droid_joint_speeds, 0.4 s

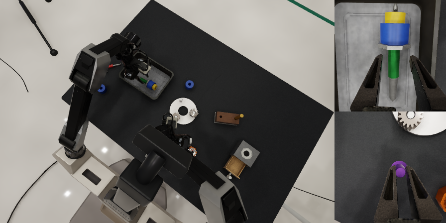R joints 65 106 -74 14 -39 18, 275 14 101, 44 26 -86, 49 -87 -2, 14. L joints 5 112 -107 57 -37 93, 419 275 70, 2 -53 -85, -100 -3 -1, 33. Camera 208 -21 855, 18 13 -98, 59 -80 0

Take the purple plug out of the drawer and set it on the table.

[0.06, 0.68, -0.74, 0.03, 0.41, -0.78, 1.00, 0.00, 0.00, 0.00, 0.00, 0.00, 0.00, 0.65]
